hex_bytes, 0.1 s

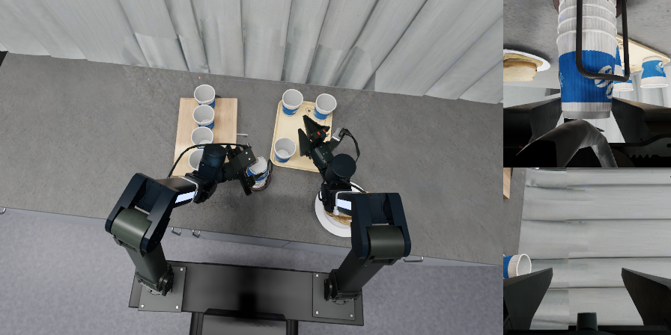R 161 746 391, -44 0 90, 0 -100 0, 83. L 27 850 300, 79 50 35, -40 0 91, 59. Camera 1002, 1 94 33, 100 -1 0

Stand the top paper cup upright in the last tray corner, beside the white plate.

80080080080080080000C73D7F978A8038067FB511
